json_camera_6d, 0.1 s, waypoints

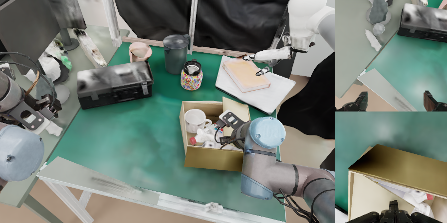R 237 102 855, -1 17 99, -99 15 -3, 0. L -360 26 663, -4 34 94, 92 -34 17, 87. Camera 892, 0 -65 -76
{"right": {"position": [0.237, 0.102, 0.855], "rotation": [0.157, 0.974, -0.165, -0.988, 0.154, -0.031], "gripper": 0.000}, "left": {"position": [-0.360, 0.026, 0.663], "rotation": [-0.378, -0.876, 0.299, 0.925, -0.341, 0.167], "gripper": 0.087}}

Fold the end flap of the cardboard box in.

{"right": {"position": [0.224, 0.115, 0.873], "rotation": [0.156, 0.974, -0.167, -0.988, 0.153, -0.029], "gripper": 0.000}, "left": {"position": [-0.360, 0.027, 0.662], "rotation": [-0.380, -0.875, 0.300, 0.924, -0.343, 0.169], "gripper": 0.088}}
